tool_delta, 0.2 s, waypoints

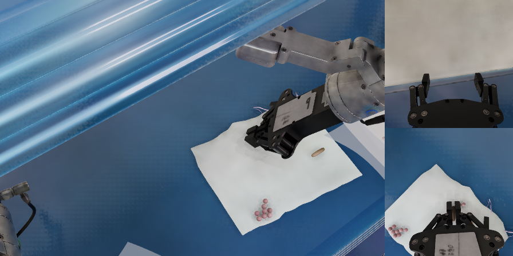R 82 536 378, -59 78 19, 28 -1 96, 4. L -248 444 311, -44 26 86, 89 0 46, 70. Camera 563, 0 81 59, 100 0 0

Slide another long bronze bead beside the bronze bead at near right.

R436508450500499500496
